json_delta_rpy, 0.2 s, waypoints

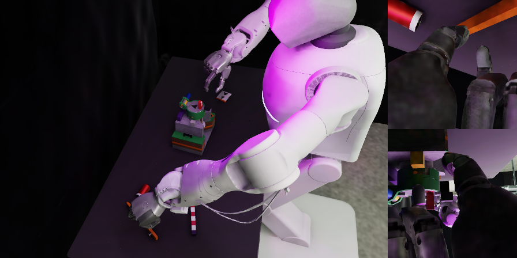R 380 -99 182, 18 46 -87, -74 -52 -43, 38, tips -51 -70 201, -48 -116 200, -28 -77 98, -6 -78 91, 12 -85 82. L 512 442 51, 21 -15 -97, 57 82 0, 19, tips -45 83 194, -44 108 194, -26 79 99, -6 81 93, 13 87 83. Camera 227 890 994, 16 -67 -72, -97 -22 0

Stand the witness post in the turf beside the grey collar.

{"right": {"position": {"x": -0.1, "y": 0.3, "z": 0.2}, "rotation": {"roll": 0.1, "pitch": 0.0, "yaw": 0.0}, "grip": 0.43, "thumb": {"thumb_x": 0.2, "thumb_y": -0.6, "thumb_z": -0.1}}, "left": {"position": {"x": 2.8, "y": -1.8, "z": -1.5}, "rotation": {"roll": 0.2, "pitch": -0.2, "yaw": -0.3}, "grip": 0.22, "thumb": {"thumb_x": 0.1, "thumb_y": 0.1, "thumb_z": -0.1}}}
